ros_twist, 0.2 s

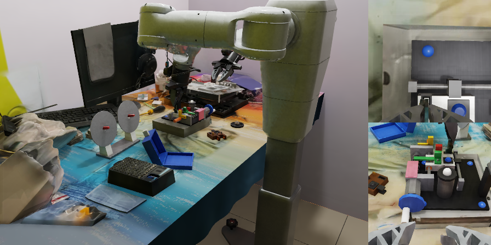R 385 -236 169, 4 83 -56, 100 -6 -1, 26. L 433 8 111, 22 -1 -97, -2 -100 1, 2. Camera -335 999 522, 55 -75 -36, -81 -59 -1

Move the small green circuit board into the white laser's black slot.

right_twist: {linear: {x: 0.000, y: 0.000, z: 0.000}, angular: {x: 0.00, y: 0.00, z: 0.00}}
right_gripper: {position: 0.026}
left_twist: {linear: {x: 0.000, y: 0.002, z: -0.008}, angular: {x: 0.00, y: 0.00, z: 0.00}}
left_gripper: {position: 0.000}
